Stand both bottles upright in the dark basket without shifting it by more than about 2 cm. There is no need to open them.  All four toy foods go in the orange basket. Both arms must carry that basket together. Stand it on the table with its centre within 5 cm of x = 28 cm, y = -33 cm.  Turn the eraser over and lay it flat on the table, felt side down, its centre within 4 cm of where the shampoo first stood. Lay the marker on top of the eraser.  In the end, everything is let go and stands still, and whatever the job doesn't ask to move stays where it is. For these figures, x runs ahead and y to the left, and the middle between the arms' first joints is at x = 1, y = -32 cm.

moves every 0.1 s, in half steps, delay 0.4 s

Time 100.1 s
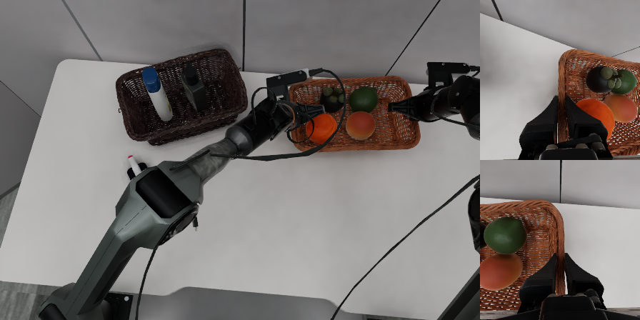C569 R607692354500594534600501500013 L537695354533583545592462503012

R504508500 L510480501
R504508500 L508482501
R504506500 L508482501
R504506500 L508484501
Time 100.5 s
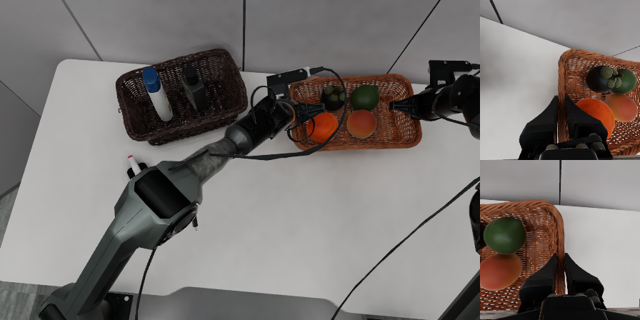C569 R607691354500594534600500499013 L537694354533583545592462503012

R504506500 L508486501
R504506500 L508486501
R504506500 L508488503
R504506500 L508488501
R502506500 L506488501
R502504498 L506488501
R502504498 L506490501
R502506498 L506492501
R502506498 L506492501
R502506498 L506492501
R502506498 L504494502
R502504498 L504494504
R502506498 L504494504
R500506498 L504494504
R500506496 L502496502
R500506496 L502496502
R500506496 L502496502
R500506496 L502498502
R500506496
R500506496
R500506496
R495502486 L498492498
R492496479498502500490 L495486494502504500490
R476486452496506502490 L478476480500508500490
R458480429496510502490 L463470465500512500490
R436490413494514503490 L442480455498514500490
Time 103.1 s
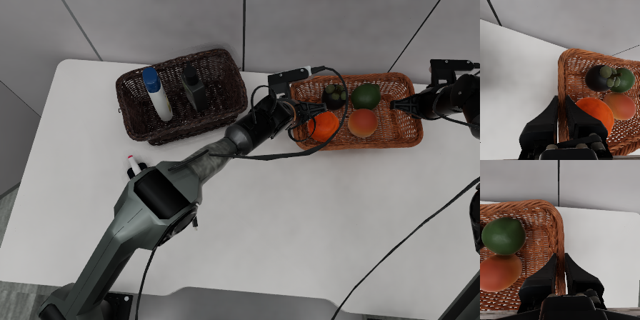C569 R607690354501593535600500499013 L537693354534582546592461502012

R423500406494516503490 L428490454498516502490
R413510403494516503490 L419504451498516502490
R409516400494514503490 L417510447498516502490
R409518398494514503490 L417514443498514502490
